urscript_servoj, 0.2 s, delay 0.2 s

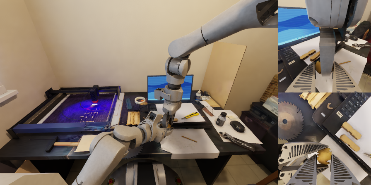R joints 39 -21 -139 -93 132 -58 -6, 213 -128 104, 0 0 -100, 70 -71 0, 44. L joints 93 12 31 -137 1 61 -15, 214 -123 96, 62 -63 -47, -71 -70 0, 56. Base. Camera -237 25 571, 87 1 -49, 0 -100 -2
servoj([0.6804, -0.3617, -2.4255, -1.6283, 2.2976, -1.0086, -0.1033]) # right
rq_move(161) # right
servoj([1.6149, 0.2178, 0.5397, -2.3852, 0.0101, 1.0580, -0.2607]) # left
rq_move(135) # left
set_base([0.000, 0.000, 0.0000])

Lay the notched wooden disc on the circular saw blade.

rq_move(129) # right
rq_move(152) # left
